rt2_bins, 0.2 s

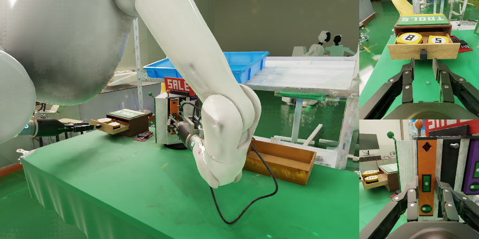R 369 -33 153, 66 75 7, 75 -66 -1, 28. L 255 350 83, 97 -8 -24, -9 -100 -1, 33. Camera -435 -534 422, 82 49 -28, 51 -86 0

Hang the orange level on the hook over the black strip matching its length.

0 130 131 128 128 128 128 213 128 128 128 128 128 128 164
